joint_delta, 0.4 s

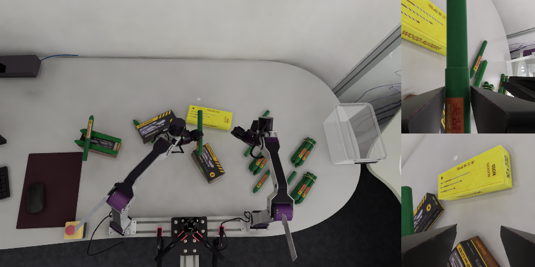R joints -1 94 69 -36 -29 29, 389 -215 168, 42 48 -77, -23 -77 -60, 47. L joints -34 108 79 -14 23 -50, 387 -47 169, 35 -69 -63, -4 -68 73, 24. Camera -7 14 1301, 33 -6 -94, -2 -100 5

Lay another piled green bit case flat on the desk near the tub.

R513545565503407502499 L459556543570501437476
